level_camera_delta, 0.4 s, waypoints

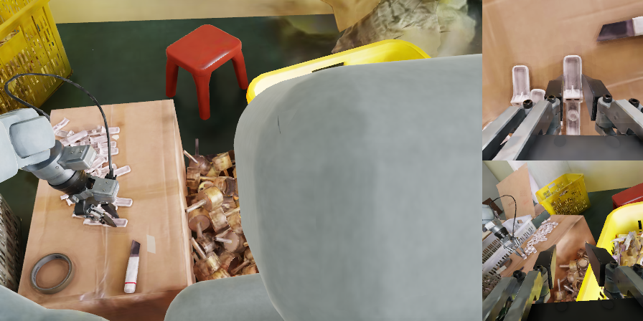R 246 571 563, -83 29 47, 55 41 73, 36. L -291 817 480, 31 95 -2, -10 1 -99, 20. Camera 845, 0 78 63, 100 0 0

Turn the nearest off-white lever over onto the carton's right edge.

R369480493498482529499 L501397514506470452480
